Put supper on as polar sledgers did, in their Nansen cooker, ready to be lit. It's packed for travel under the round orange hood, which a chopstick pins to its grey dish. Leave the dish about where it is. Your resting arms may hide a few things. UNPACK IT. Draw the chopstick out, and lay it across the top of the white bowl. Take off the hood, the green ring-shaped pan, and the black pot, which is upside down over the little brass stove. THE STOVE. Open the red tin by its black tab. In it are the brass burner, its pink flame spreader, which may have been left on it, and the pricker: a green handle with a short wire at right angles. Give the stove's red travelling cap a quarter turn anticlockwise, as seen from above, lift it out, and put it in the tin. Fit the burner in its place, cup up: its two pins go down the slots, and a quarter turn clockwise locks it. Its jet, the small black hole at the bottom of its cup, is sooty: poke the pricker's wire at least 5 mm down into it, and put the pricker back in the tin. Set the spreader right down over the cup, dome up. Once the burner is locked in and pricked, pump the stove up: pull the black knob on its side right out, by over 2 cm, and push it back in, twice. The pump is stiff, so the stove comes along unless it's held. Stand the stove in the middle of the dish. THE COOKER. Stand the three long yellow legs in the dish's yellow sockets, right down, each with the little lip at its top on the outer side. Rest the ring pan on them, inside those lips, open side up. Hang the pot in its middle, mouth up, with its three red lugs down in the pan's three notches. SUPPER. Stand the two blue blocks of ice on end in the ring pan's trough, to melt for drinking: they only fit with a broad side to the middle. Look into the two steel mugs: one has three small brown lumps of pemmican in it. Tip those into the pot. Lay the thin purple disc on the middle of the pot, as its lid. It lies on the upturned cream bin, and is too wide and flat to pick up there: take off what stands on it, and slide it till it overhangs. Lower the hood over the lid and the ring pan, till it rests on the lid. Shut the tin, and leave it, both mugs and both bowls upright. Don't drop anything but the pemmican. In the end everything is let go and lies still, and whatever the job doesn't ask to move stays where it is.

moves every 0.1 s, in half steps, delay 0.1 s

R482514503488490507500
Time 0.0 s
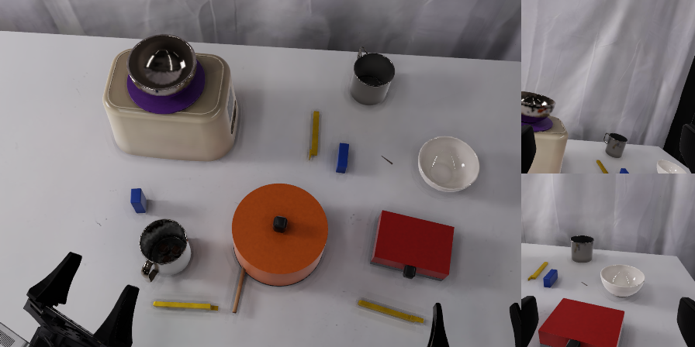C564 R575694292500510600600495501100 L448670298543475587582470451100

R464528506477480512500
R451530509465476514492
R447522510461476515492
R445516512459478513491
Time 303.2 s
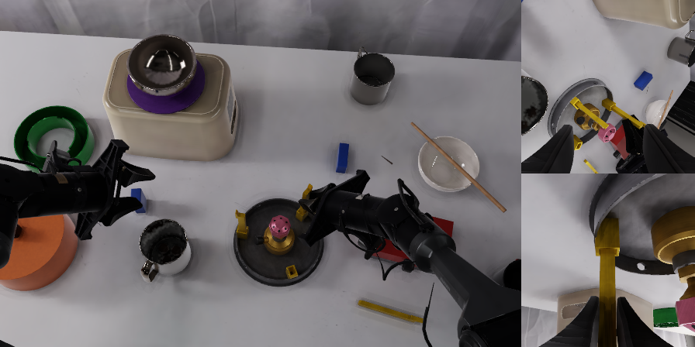C564 R518724345448572546433499426012 L452694339559571538543432559047

R496502500
R496502500
hold
hold
R496518500
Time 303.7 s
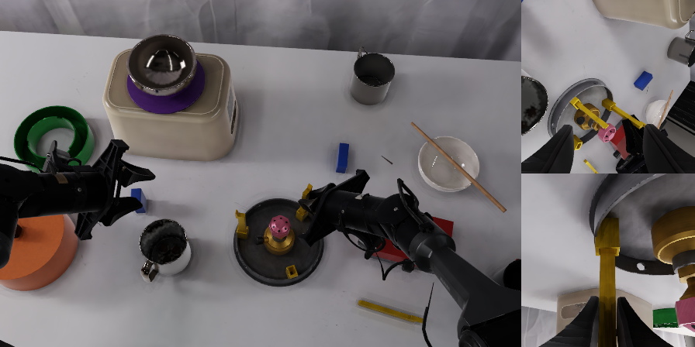C564 R518724345448572546433500425012 L452694339559571538543432559047

R498536500
R500532500
R500520498
R502510496500500500515
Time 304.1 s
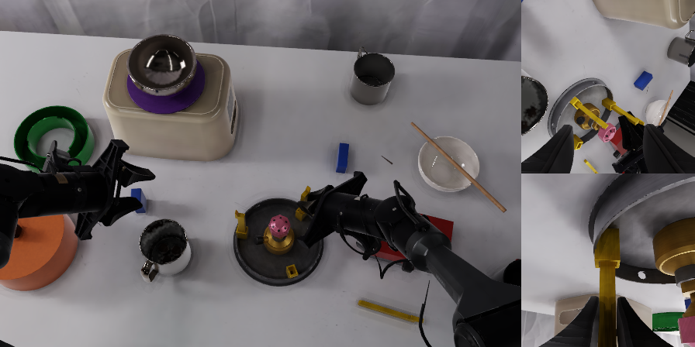C564 R518727345448572546434500425012 L452694339559571538543432559047

R502508496500500500515
R502508496500502500511
R502510494
R502510494
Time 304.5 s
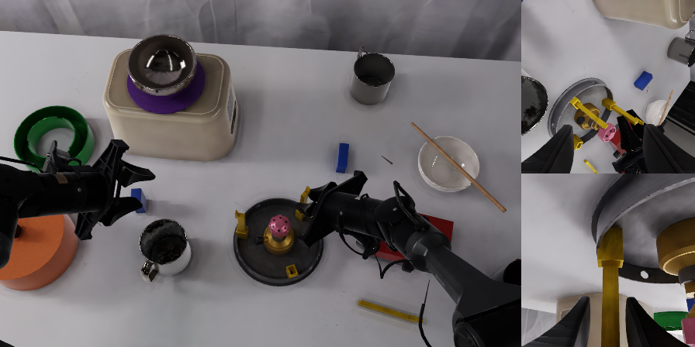C564 R518727346449572547433501426025 L452694339559571538543432559047

R502508494
R524486472496498498500
R547462453
R560470434496488494500
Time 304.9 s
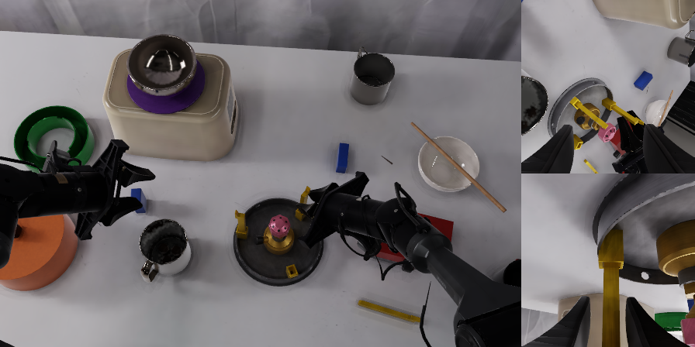C564 R520725343449572547434501425025 L452694339559571538543432559047

R563490427495480490500
R561512422495476486500
R542512441497480488500
R540512441497480490500
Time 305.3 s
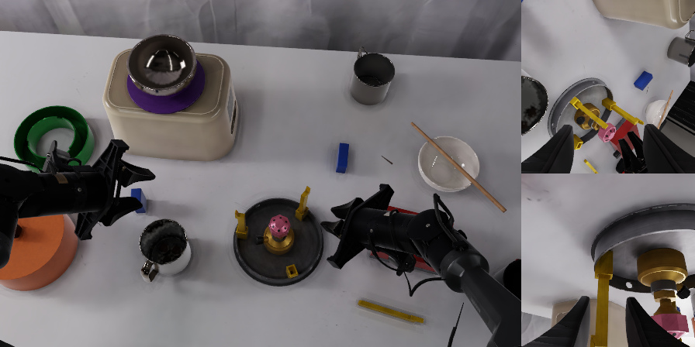C564 R530724333449576541441504419025 L452694339559571538543432559047

R546512437497478490500
R555516426495476488500
R540512441497480490500
R540514439495480492500
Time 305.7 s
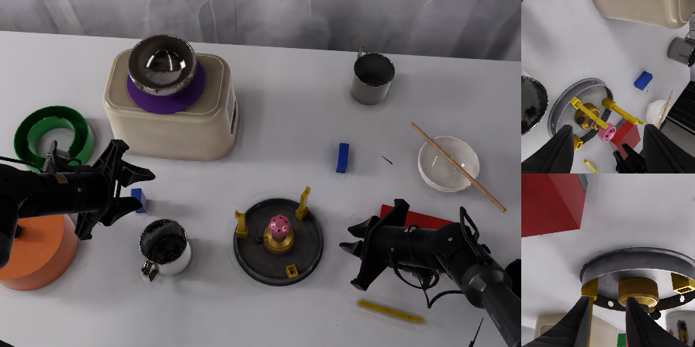C564 R538726324450580534450506414025 L452694339559571538543432559047

R546514435495480492500
R553516424493480492500
R538512439494484494500
R538512439494484494500
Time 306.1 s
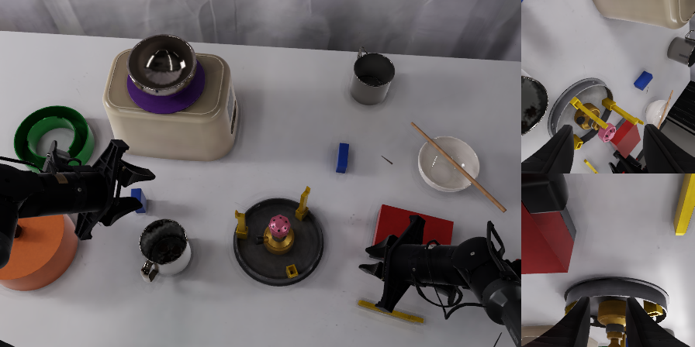C564 R546727315451582528458506409025 L452694339559571538543432559047

R542512437494486496500
R543514433492486497500
R538512437492486497500
R521508456494490498500
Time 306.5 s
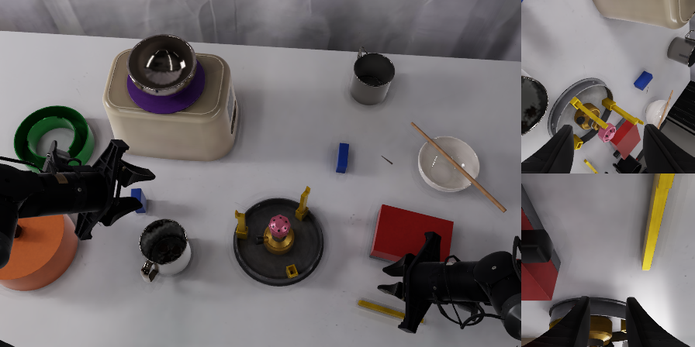C564 R553729307452584523464504407025 L452694339559571538543432559047

R517510463496492500500
R516512465496494500500
R514512465496494500500
R512512467496496500500
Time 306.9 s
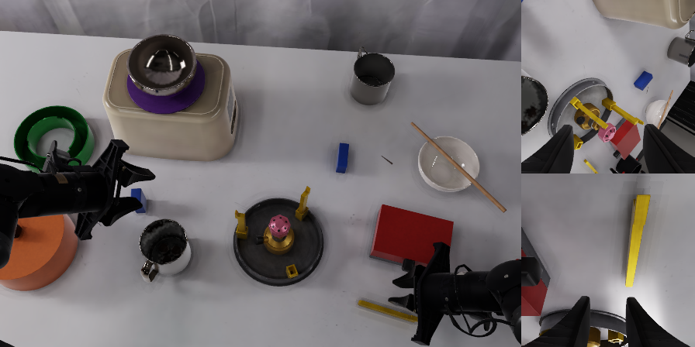C564 R556730304452585520466503406025 L452694339559571538543432559047

R510510471496496502500
R508508473496496502500
R506508474496496502500
R506508474494496502500
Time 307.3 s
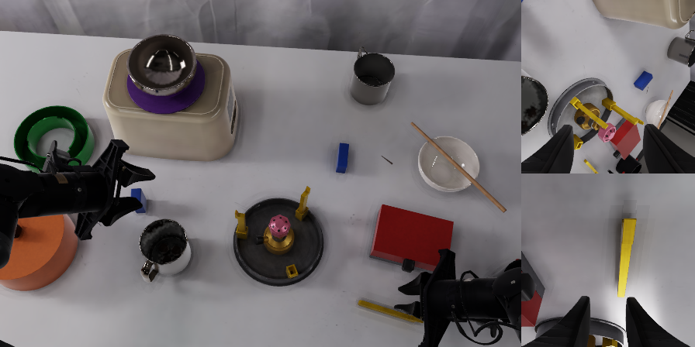C564 R558731301452586519467503406025 L452694339559571538543432559047

R504508474494496502500
R500506478
R497506482
R495504484
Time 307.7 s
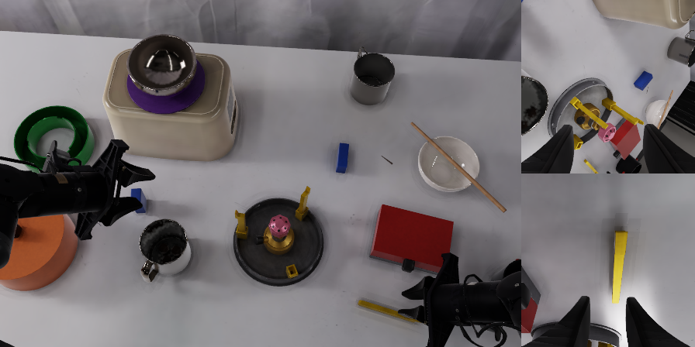C564 R560732300452586518467502405025 L452694339559571538543432559047

R495504484
R495504484
R495504484
R495502486
R495502486
R497502488
R497502490
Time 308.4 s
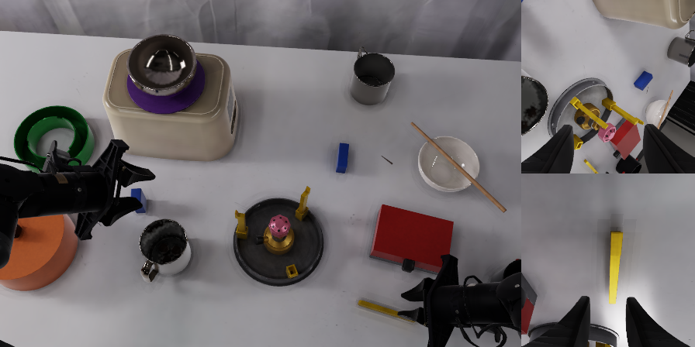C564 R559732299452586517468501405025 L452694339559571538543432559047

R497502490
R497502490
R497502490
R497502492
R495502492
R495502492
R497502492
R497502492
R495502492
R497532492
R499562492
R500560494
R502550500
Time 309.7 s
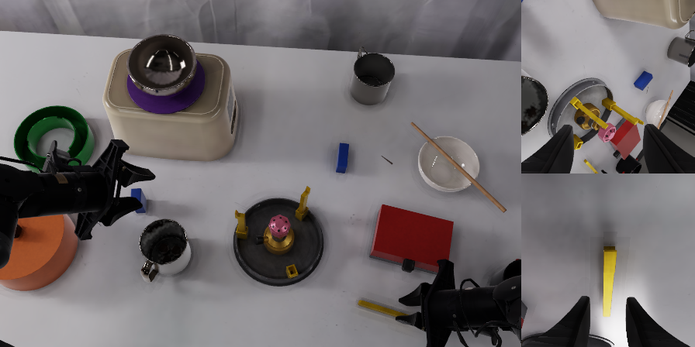C564 R559739298451586516470500405025 L452694339559571538543432559047

R500542500
R500530498
R500518498
R500508498
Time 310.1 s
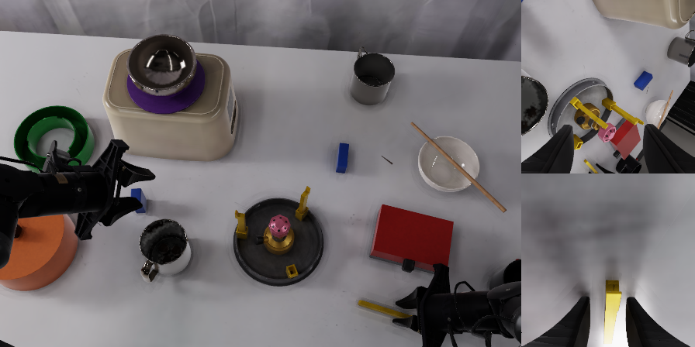C564 R559743299451585517470501405025 L452694339559571538543432559047

R500508496
R502508496498502500475
R502508494498502500475
R502508494498502500488
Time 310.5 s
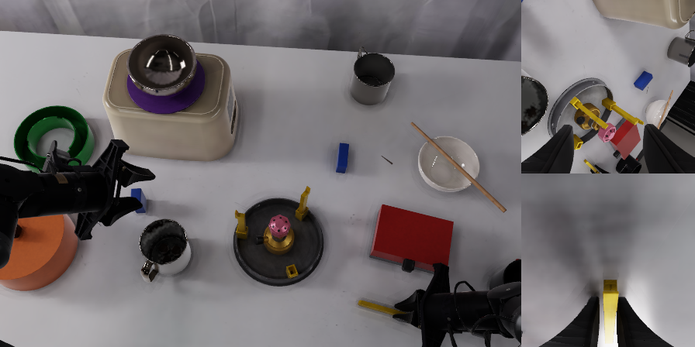C564 R559743299451585517470502405008 L452694339559571538543432559047

R500508494498502500493
R500508494498502500493
R500508494498502500493
R502486494
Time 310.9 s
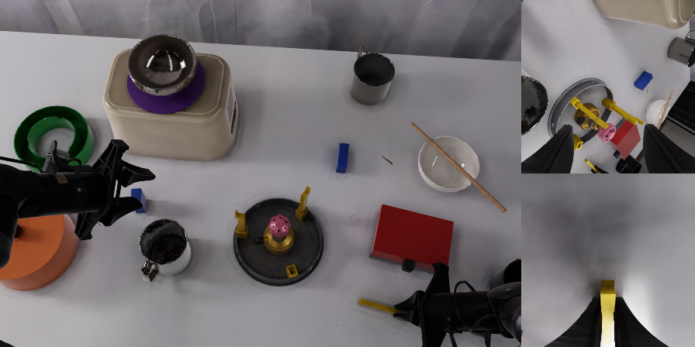C564 R559743299451585517470502405008 L452694339559571538543432559047

R502466494
R500446494
R498436496
R498454496
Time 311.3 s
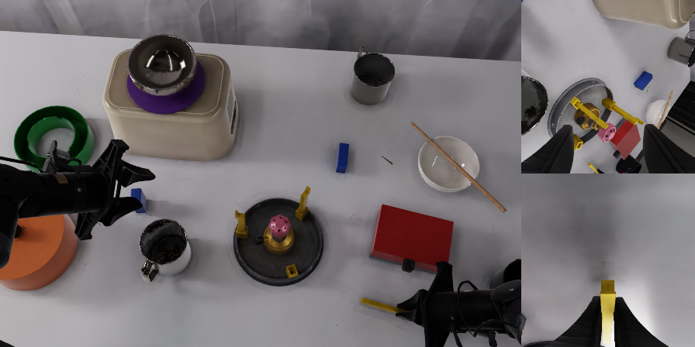C564 R559737298451586517470502405008 L452694339559571538543432559047

R498476496
R500490498
R500494502
R500494502
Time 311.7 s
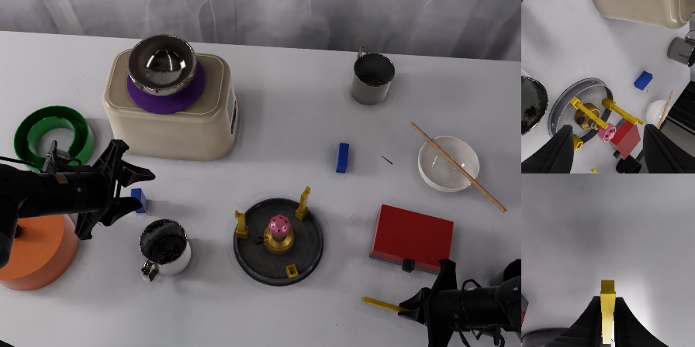C564 R559734298451586516470501405008 L452694339559571538543432559047

R500494502
R500494502
R500494502
R498496500
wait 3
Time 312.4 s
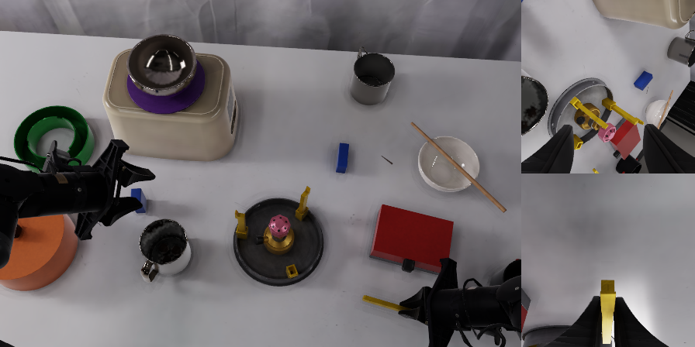C564 R559734298451586517469501405008 L452694339559571538543432559047

R492496503512492495493
R484492505523482488493
R478490507533474484493
R474492508537472481493
R475492510537472481493
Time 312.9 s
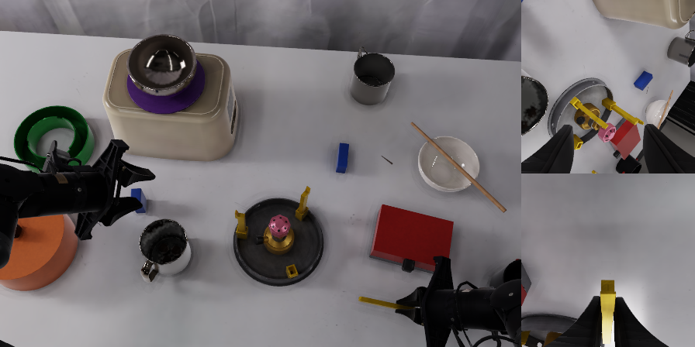C564 R557732299455586524481517403008 L452694339559571538543432559047

R477492510537470481493
R477490512537470479493
R477490512537470479493
R477490512537470479493
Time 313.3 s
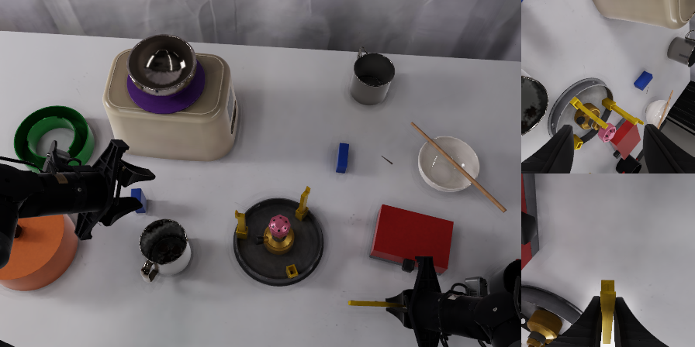C564 R552730300458585532502536407008 L452694339559571538543432559047

R477490512537470479493
R477490512537470479493
R477488512537470479493
R477488512535470480493
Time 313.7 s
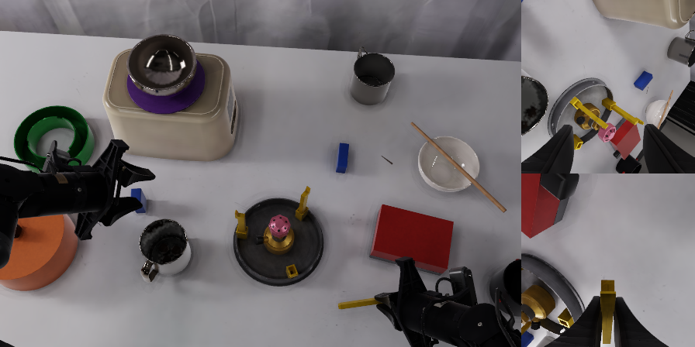C564 R548728302459581541522553418008 L452694339559571538543432559047

R477488512535470478493
R475488512534470476493
R475488512536470475493
R475486514536470475493
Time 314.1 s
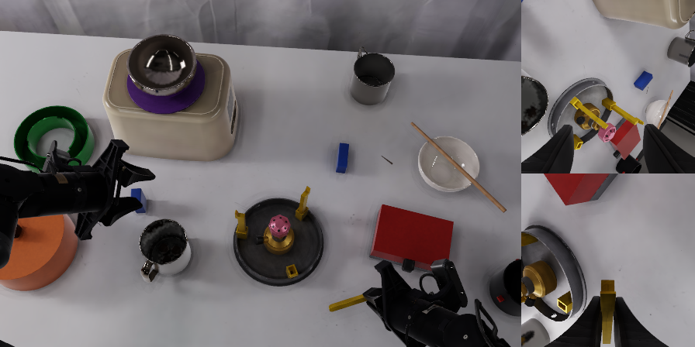C564 R543726303460578549542563435008 L452694339559571538543432559047

R477486514534470476493
R477484514534470474493
R477484512534470474493
R475484512534472472493
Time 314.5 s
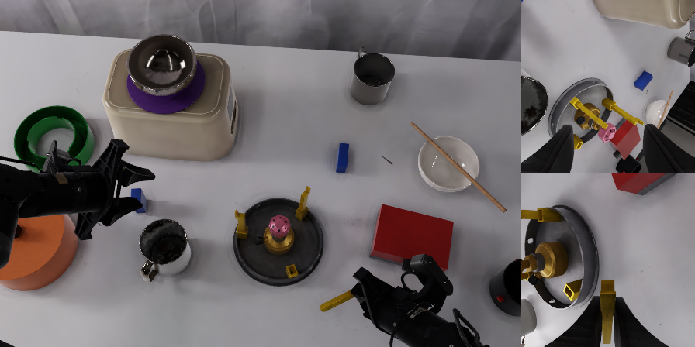C564 R538723305459573555561567457008 L452694339559571538543432559047

R475484514536472471493
R475482516536474471493
R473482516536472469493
R471482518536472467493
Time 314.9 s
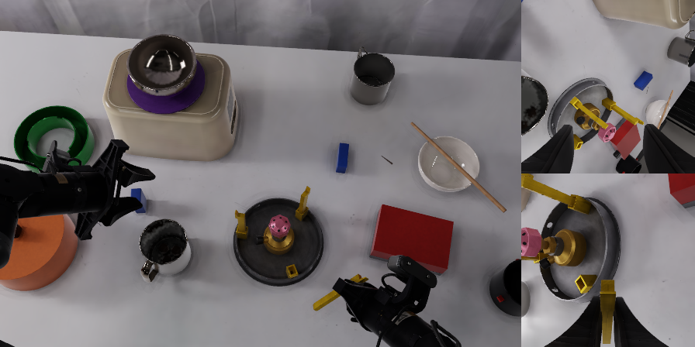C564 R533720306459568561574563479008 L452694339559571538543432559047

R469482520536472465493
R469480520536474463493
R471480520536478463493
R471480520536480463493
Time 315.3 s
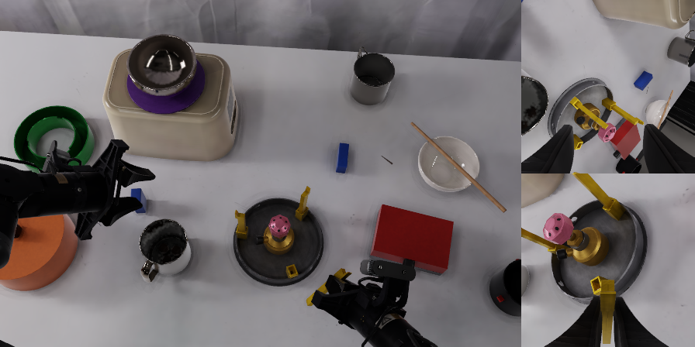C564 R527717308460563566586551503008 L452694339559571538543432559047

R471480520533482462493
R469480520533482462493
R471482520533484462493
R483488515524490472493
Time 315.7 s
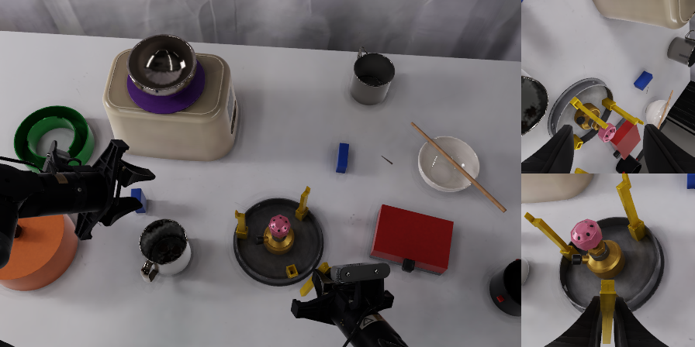C564 R521713310462558572592532522008 L452694339559571538543432559047

R485488513522494474493
R485490513518496475493
R487490513518496475493
R491492513516496477493
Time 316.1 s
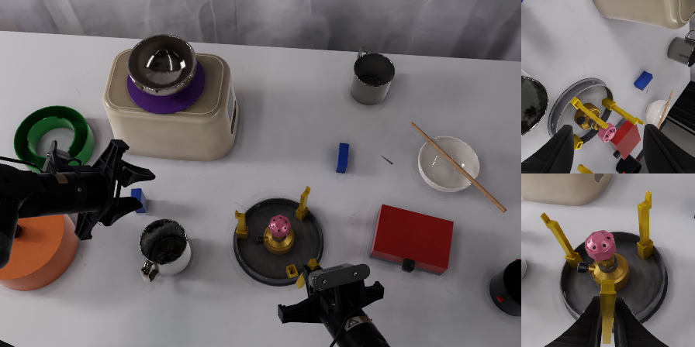C564 R518711311465555576594519529008 L452694339559571538543432559047

R491498511515496479493
R491504511515498479493
R491508509515498479493
R491506509515498481493
